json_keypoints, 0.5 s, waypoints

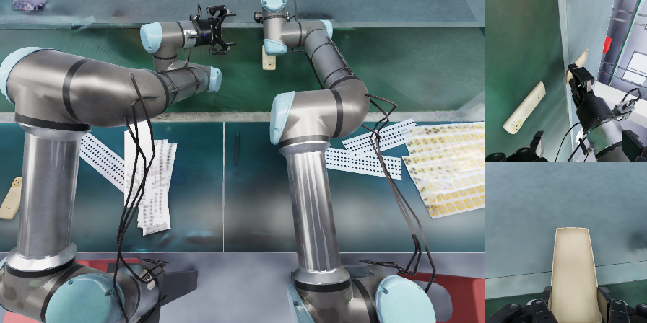R 1026 -112 44, 64 -8 -76, -12 -99 0, 54. L 845 35 157, 53 -79 -32, 50 -2 87, 87. Camera 76 0 769, 39 1 -92, 1 -100 -1
{"right": {"points": [949.1, -102.7, 135.3, 1030.5, -75.3, 43.6, 1021.4, -149.0, 43.5]}, "left": {"points": [781.5, 129.7, 195.5, 871.6, 34.4, 203.4, 817.9, 36.3, 110.4]}}

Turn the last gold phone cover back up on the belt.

{"right": {"points": [932.3, -103.4, 142.6, 1017.5, -75.4, 61.2, 1010.3, -106.3, 50.0]}, "left": {"points": [781.5, 129.7, 195.3, 871.6, 34.2, 203.5, 817.8, 36.2, 110.3]}}
